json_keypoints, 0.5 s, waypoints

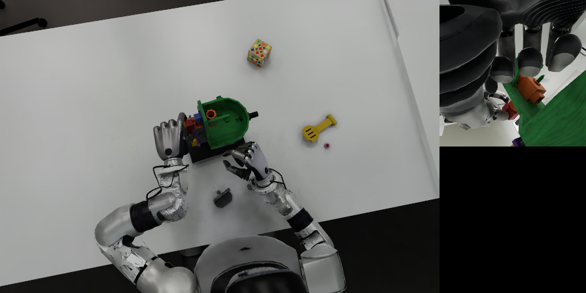R 275 1 157, 36 93 -12, -58 13 -80, 16, tips -7 -83 131, -9 -113 131, 2 -77 89, 16 -82 84, 33 -86 75. L 366 82 185, 53 -42 -74, 85 18 50, 26, tips -5 77 133, -7 116 132, 3 80 84, 18 83 80, 32 84 73. Camera 136 38 864, 24 -4 -97, -17 -99 0
{"right": {"points": [231.4, -109.8, 170.8, 285.2, -1.0, 171.5, 264.0, 3.6, 142.4], "thumb": [-6.7, -83.4, 130.5], "index": [-8.7, -113.0, 130.8], "middle": [2.3, -77.4, 89.0], "ring": [16.2, -81.6, 83.8], "little": [32.9, -86.5, 74.9]}, "left": {"points": [303.3, 132.2, 274.0, 386.0, 86.1, 196.7, 346.9, 77.9, 173.6], "thumb": [-5.3, 76.8, 133.4], "index": [-6.9, 116.1, 132.4], "middle": [3.4, 79.6, 83.9], "ring": [17.8, 83.0, 80.2], "little": [32.0, 83.8, 73.4]}}

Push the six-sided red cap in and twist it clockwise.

{"right": {"points": [231.4, -109.9, 170.8, 285.8, -1.2, 172.3, 263.3, 3.7, 141.5], "thumb": [-6.5, -84.1, 130.2], "ring": [16.1, -81.6, 83.7]}, "left": {"points": [302.3, 124.2, 274.0, 378.4, 76.0, 193.1, 351.6, 70.5, 177.4], "thumb": [-5.4, 76.5, 133.6], "ring": [17.8, 83.0, 80.1]}}
